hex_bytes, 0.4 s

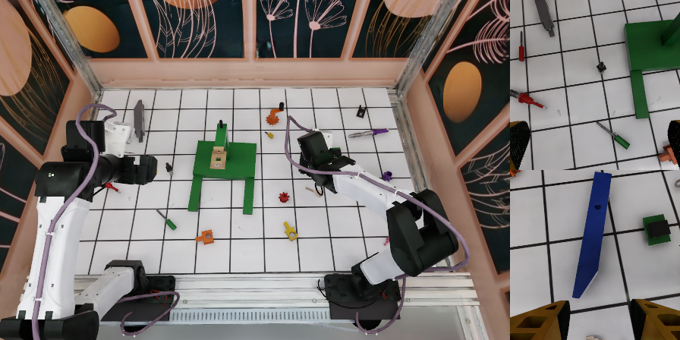R 188 861 521, 10 76 64, 99 -2 -13, 42. L -295 690 410, 9 79 60, 99 -1 -13, 93. Camera 967, 1 87 49, 100 -1 0

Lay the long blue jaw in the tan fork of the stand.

7A77918EA7A68548838C4800800800800800800000
